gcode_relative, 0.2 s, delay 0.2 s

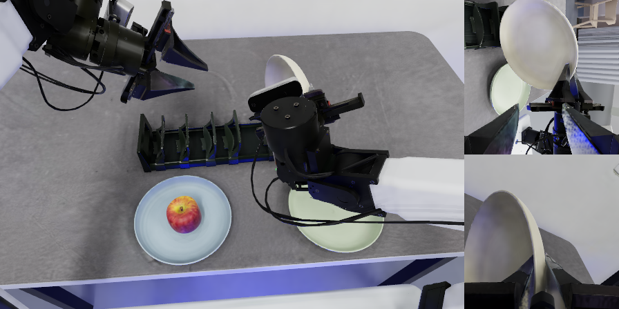R 340 -136 254, 93 -33 -14, -20 -81 55, 7. L 337 51 301, 10 -84 -54, -1 -54 84, 39. Camera -41 25 607, 59 -5 -80, -8 -100 0

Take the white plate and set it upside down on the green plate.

T1 G91 G1 X-9.6 Y-13.7 Z1.8 A-3.8 B-2.0 C2.6 S0.0
T2 G91 G1 X3.1 Y-26.1 Z1.9 A-3.0 B4.0 C0.6 S40.4
